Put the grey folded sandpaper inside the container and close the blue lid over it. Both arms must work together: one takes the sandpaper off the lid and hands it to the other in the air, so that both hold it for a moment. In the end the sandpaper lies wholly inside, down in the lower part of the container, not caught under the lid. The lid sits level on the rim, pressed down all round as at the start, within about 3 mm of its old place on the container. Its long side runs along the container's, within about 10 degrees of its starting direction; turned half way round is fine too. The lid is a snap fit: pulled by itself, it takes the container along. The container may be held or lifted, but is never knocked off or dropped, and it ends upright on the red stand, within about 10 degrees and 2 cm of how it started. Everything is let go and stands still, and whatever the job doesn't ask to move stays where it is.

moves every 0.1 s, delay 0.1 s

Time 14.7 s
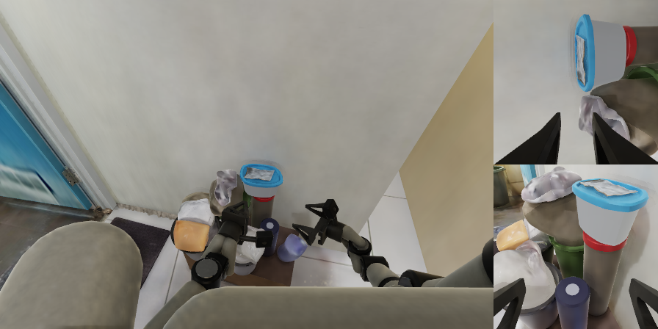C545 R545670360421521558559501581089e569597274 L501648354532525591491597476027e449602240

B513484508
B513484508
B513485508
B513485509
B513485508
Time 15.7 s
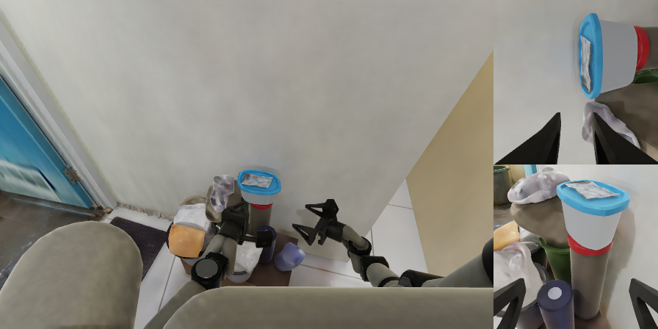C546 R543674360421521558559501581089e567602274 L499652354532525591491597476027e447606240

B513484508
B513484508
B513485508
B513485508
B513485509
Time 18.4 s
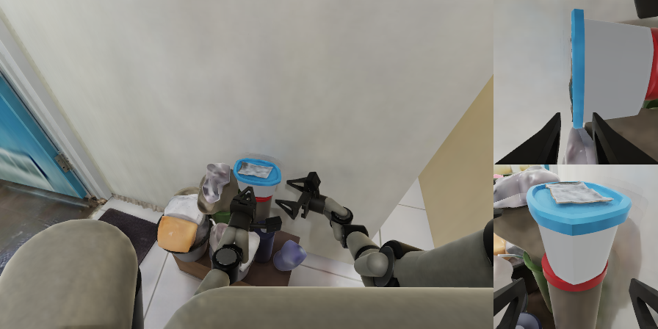C546 R531659374414514549549500587089e564596284 L506645365523503597499600497027e468610246

R492504505 L501502508e512509504
R492503505 L500503508502500500500e512509503
R492503505 L500503506
R494503503 L503504501
R498503502 L501502500
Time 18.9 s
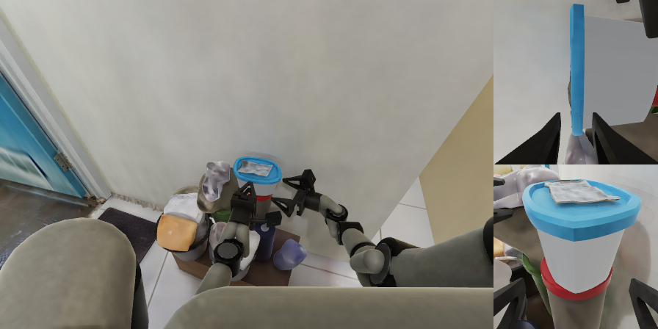C546 R528658375414514548549501587089e562595285 L506644368523501597499600499027e471610247

R499502501
hold
hold
hold
hold
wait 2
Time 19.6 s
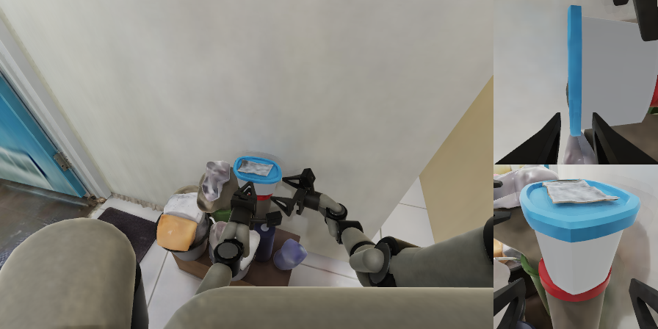C546 R526661374414515550550501587089e559599284 L504648367524501597499600500027e468614247

hold
R492502504 L500501502
R486503507 L500501503501500500500
R483502508500501501500 L500502503
R490502505 L500503502
R493503503 L501502503
R493504503 L501501503e506506498
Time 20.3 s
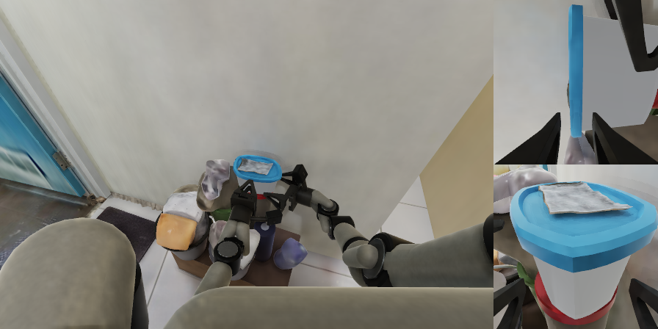C546 R520660377414514550550501586089e557598285 L504646367524500597500600501027e468615247

R493504504 L500501503500501500500e507508497
R494502505 L499502502
R496501506501502500500 L499505500
R496502505 L500505500
R496502504 L500504501
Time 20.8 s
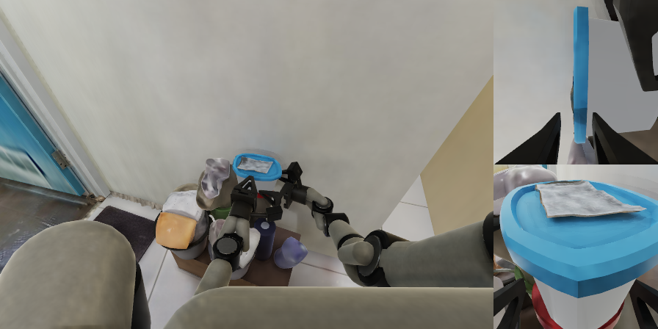C546 R516655380415515550550501586089e555593287 L504639370525499597500600501027e471610247

R499502502 L500503501
R502502502
R503501501 L499502500
R503500501
R502500501
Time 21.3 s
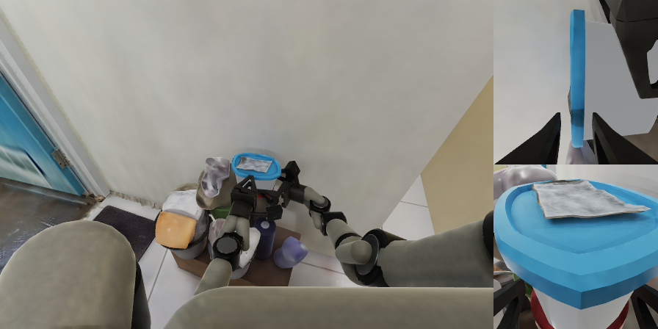C546 R515654380415514550551501586089e555593288 L504639370524499597500600501027e471610247

R503501501
R502501501
hold
hold
hold
hold
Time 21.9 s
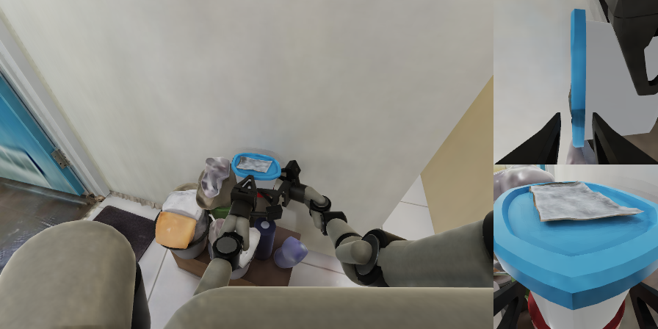C546 R515654381415514551551501586089e555593288 L504638370525499597499600501027e471610247

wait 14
R500501500500500500492
R500501500500500500492
R500501500500500500484
R500501500500500500484
R500501500500500500484
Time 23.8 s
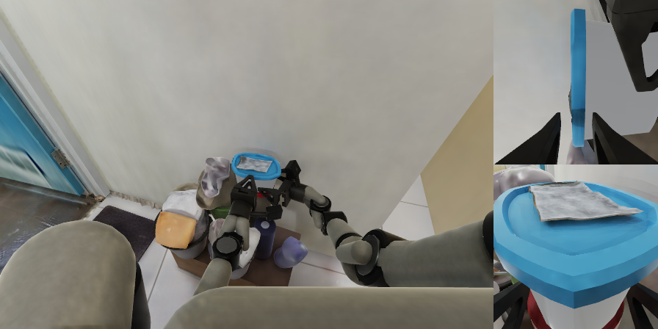C546 R515654381415514551551501586082e555593288 L504638370525499597499600501027e471610247

R500501500500500500492
R500501500500500500492
R500501500500500500492 L501501501
L501502502
L501502504
L501501505
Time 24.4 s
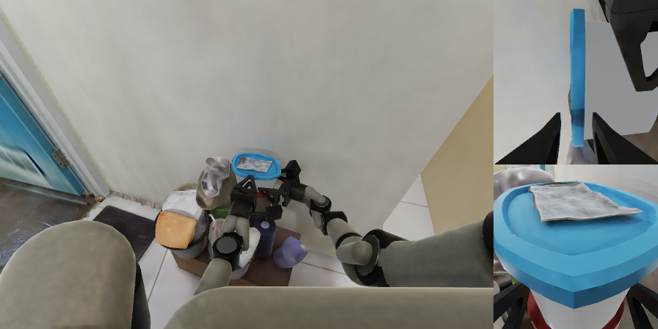C546 R515654381415514551551501586082e555593287 L504640370525500597499600500027e471610247

L502498506
L501496507
L501497507501501500500
L501498506
L501498506e508501504
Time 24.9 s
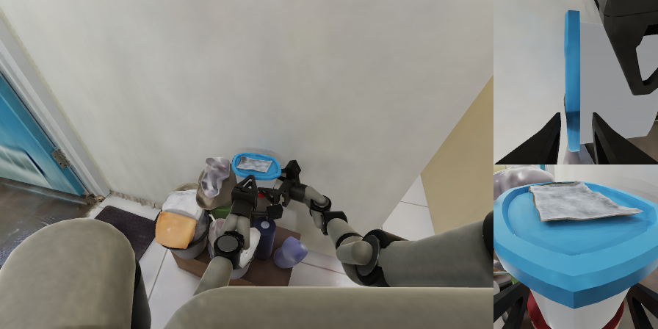C546 R515654381415514551551501586082e555593287 L505639371525500597499600500027e471610249

L501499506e510502504
L502499506
R500500500 L500500500
R500500500 L500500500
hold
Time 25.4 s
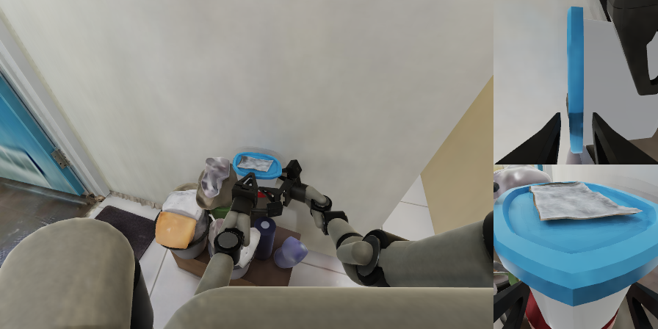C546 R516653382416514552552501585082e555593287 L505639373525500597500600501027e473610250

hold
L500500501500500500472
L500500501500500500472
L500501501500500500485
Re500505495 L500501501500500500489
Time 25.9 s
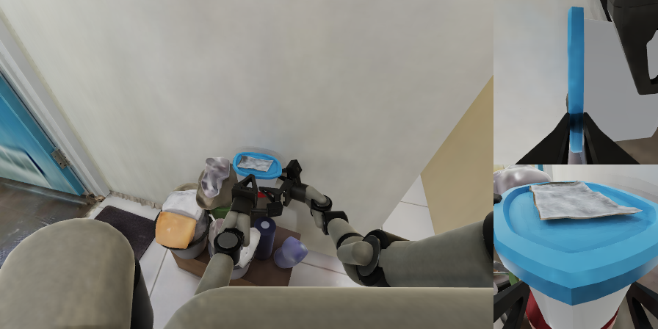C546 R516654382415514551552501585082e555593287 L505639373525500597500600500011e473610250

Re500505495 L500500501500500500489
L500501500500500500489
hold
hold
hold
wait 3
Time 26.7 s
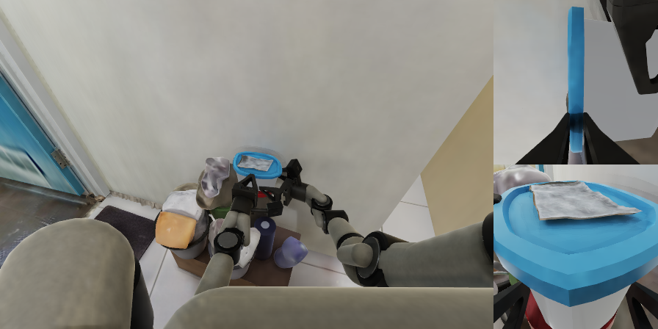C546 R516653382415515551552501586082e555593287 L505638373525500597500600501011e473610249

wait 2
R500504500 L500497500
R500506500 L500494500
R500506500 L500491500
R501504500 L501488500
R502503500 L501490500
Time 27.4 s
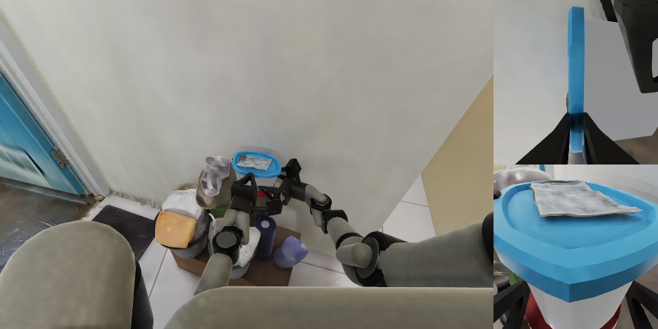C546 R515654381415513551552500586081e554595285 L504638372525503597499600498011e472612247

R503503500 L501489500
R504504500 L502486500
R504506500 L503485500
R505507499 L504485500
R504505499 L503487500
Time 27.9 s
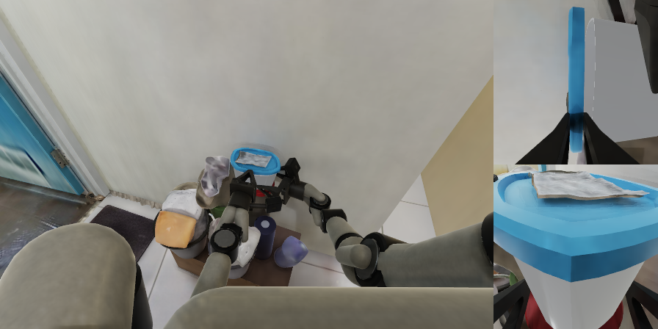C546 R515654380415514550551500586081e554595285 L504633372525500597499600500011e471612245

R503502501 L503493499
R502503500e501498502 L503496499
R500503500e500497503 L504500498
R501503500 L503502498
R499501500 L503502498
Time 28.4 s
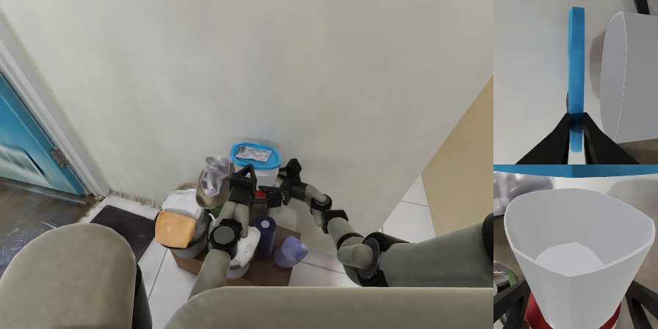C546 R516654381416514552552500585081e555595285 L504630372526500597498600501011e471612245

L502502499
hold
hold
hold
hold
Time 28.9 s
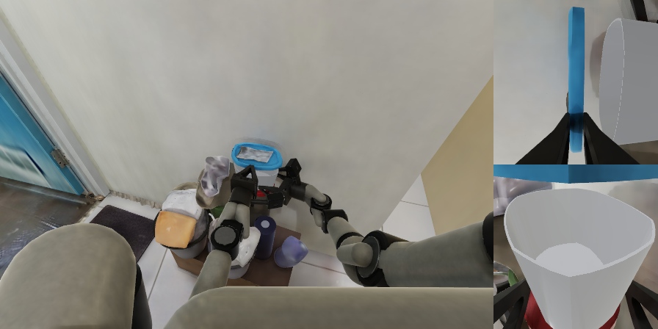C546 R516654381415514551552500585081e555594286 L505630372526500597499600500011e471612245

hold
R500502500500501500514
R500502500500501500510
R500501499500501500508e499508492
Re499507493
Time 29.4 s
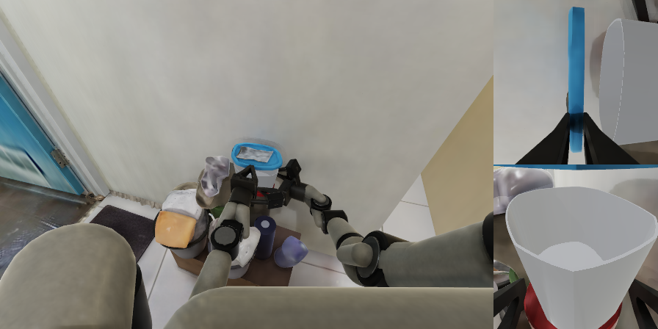C546 R516655380416515551552501585089e555595285 L505630372526500597499600500011e471612245

hold
hold
R500498502
R501498501
hold
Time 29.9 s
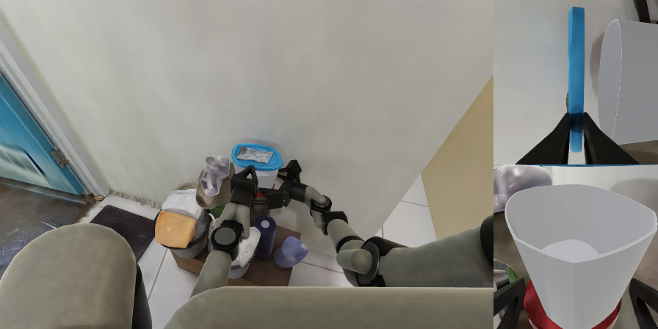C546 R516655380416514552553501585089e554596283 L505631372526500597499600500011e471612245

R507498496
R511500491e499520474
R519500484
R523499480498499499500
R522491481497498496500
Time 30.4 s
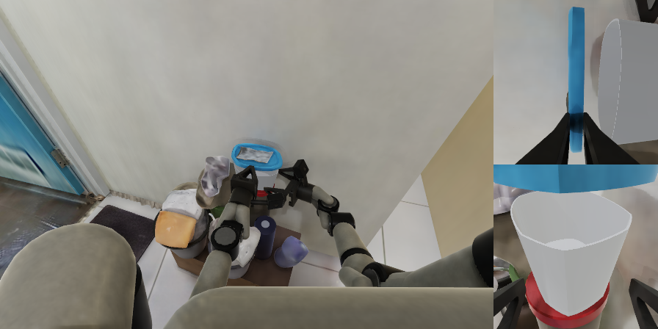C546 R524652377417515553554500584089e555603273 L505631372526500597499600500011e471612245

R520486483496498493500 L499499500
R515477486495498490500 L498499498500502500490
R512475487493497488500 L498500497500503500490
R511473488492497487500 L497500494500506501490
R512472489492497486500 L495499492500507501490
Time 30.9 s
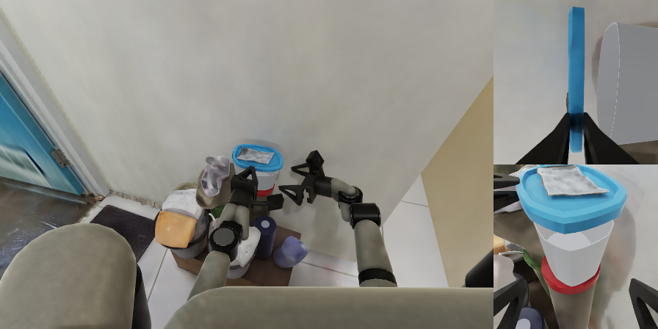C546 R532641372419534549552500585089e558609259 L506631371530500595500600500011e469612245

R508473491493497486500e520500495 L492499493500506501490e491501494
R503474493493496487500e522498502 L495500494500506501490e494501495
R494478497493496486500 L498501496500503500490
R489475504494496486500 L499501497
R480476507495495487500 L499500498
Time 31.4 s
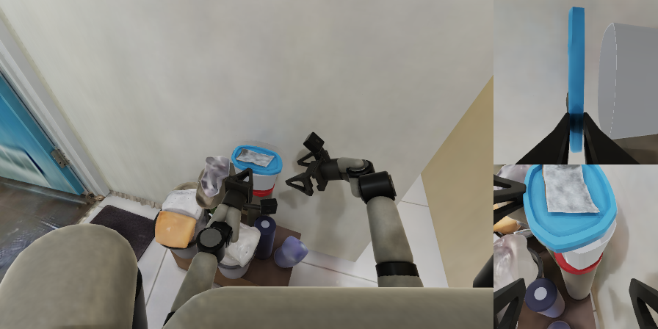C546 R532630369428558538548502588089e565607260 L504631369536500593499600500011e467612243

R480478508495495486500 L499500498
R479479508495495486500 L498500499
R479479509495495486500
R481485510495495487500e512474537
R483490509496496489500e510475533
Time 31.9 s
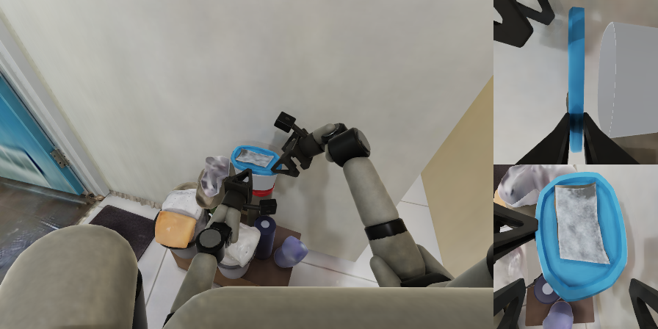C546 R522623372439575527541501591089e569600273 L503631368536500593499600500011e466612243

R488493508497497491500
R490495507498498493500
R491498506498499495500
R490498504499498496500
R491497503499498497500e501488513 Le506502499
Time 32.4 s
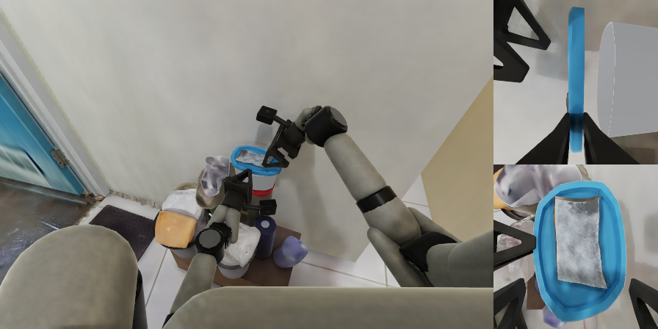C546 R516622375449583520538500593089e570592284 L503631368536500593499600500011e466612243

R492497503499498497500e502487513 Le506502498
R494497505499499497500
R495499505499499496500 L502499500
R495499502
R495496501
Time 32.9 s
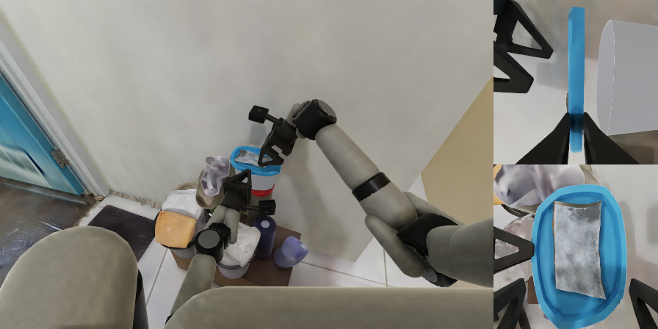C546 R513622376453587517535501594089e570587288 L503630368536500593500600501011e467612242

R499497502
hold
hold
R500498500
R500498500
hold
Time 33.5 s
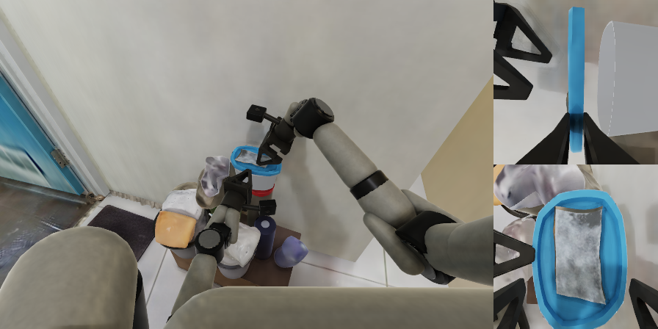C546 R513622377453587517535500594089e569586289 L503630368536500593500600500011e468612242

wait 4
R499502501500500500492
R498505501500499500492
R498504501500499500484
R498506501500499500488
R498507502500499500492
R498508502
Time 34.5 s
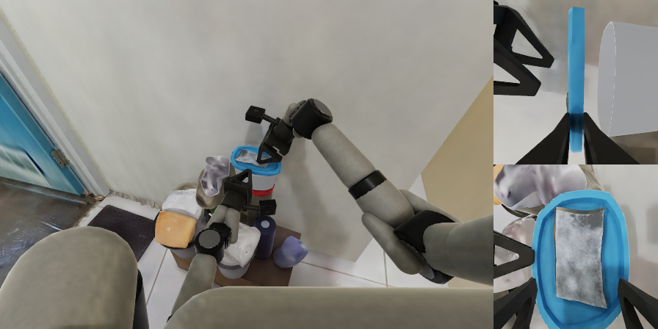C546 R512623377453587516533501594069e568586289 L503630368536500593500600500011e468612242

R499508502
R498508503
R499508503500499500500e501498501
R499508501e502498501
R500506501
